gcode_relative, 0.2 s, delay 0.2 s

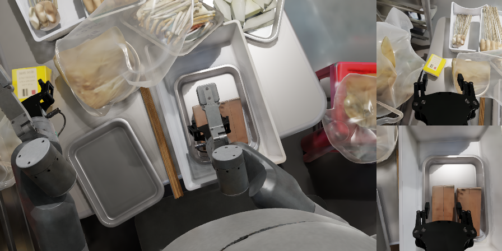R 338 -57 80, 55 -3 -84, -5 -100 0, 61. L 466 297 274, 73 23 -65, 29 -96 0, 66. Camera 175 42 1088, 17 -5 -98, -29 -96 0

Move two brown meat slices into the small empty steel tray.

T1 G91 G1 X-0.6 Y0.3 Z-0.4 A0.1 B0.1 C-0.1 S61.6
T2 G91 G1 X-0.1 Y-0.7 Z-0.4 A-0.1 B0.0 C0.0 S69.4
